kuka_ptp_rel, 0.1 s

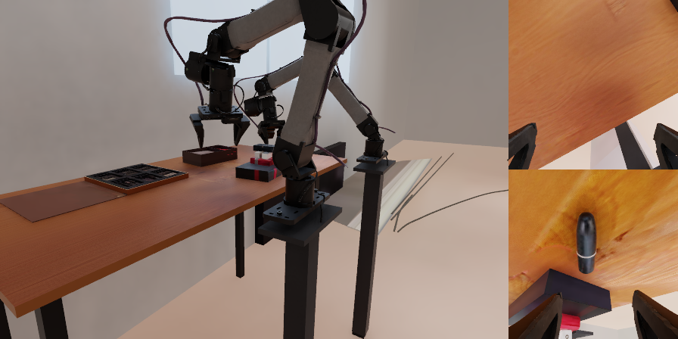R joints 12 131 106 -81 -18 50, 359 -183 74, -32 25 -91, -65 -76 2, 52. L joints -1 74 57 -60 8 33, 251 281 153, 21 -15 -97, -57 -82 0, 89. Camera -290 914 287, 54 -80 -24, -83 -56 0

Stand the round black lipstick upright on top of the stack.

R: PTP_REL {A1 -0.05, A2 0.19, A3 0.01, A4 0.07, A5 -0.04, A6 -0.15}
L: GRIP(89.4)
